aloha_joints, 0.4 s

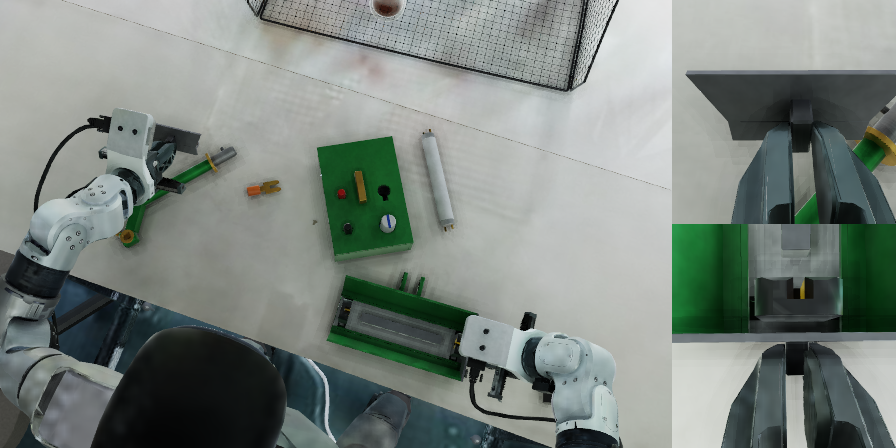R joints -19 -79 31 7 22 -10 68, 210 -228 24, -2 50 -87, 100 4 0, 9. L joints -14 55 7 -14 -76 53 24, 336 262 60, 78 -1 -62, 5 -100 7, 8. Camera 83 -81 889, 26 10 -96, 33 -95 -1
[-0.247, 0.965, 0.130, -0.238, -1.325, 0.928, 0.423, 0.10, -0.335, -1.373, 0.545, 0.117, 0.385, -0.181, 1.180, 0.11]

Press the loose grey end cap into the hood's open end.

[0.086, 1.040, 0.152, -0.559, -1.074, 0.667, -0.201, 0.00, -0.335, -1.373, 0.545, 0.117, 0.385, -0.181, 1.180, 0.00]
